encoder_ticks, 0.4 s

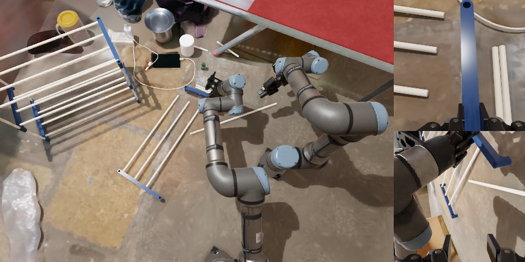R joints -147 -97 -113 -110 144 -44, 255 -540 219, 43 82 -37, -36 -23 -91, 46. L joints -144 -153 -40 -65 113 -60, 509 -454 67, 43 6 -90, 14 -99 0, 20. Camera 245 115 1383, 16 -25 -96, -85 -53 0
379,940,763,798,3687,1545,46,405,310,1598,1308,3329,1364,20

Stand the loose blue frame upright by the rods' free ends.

379,940,763,798,3687,1545,46,406,304,1593,1319,3329,1364,0
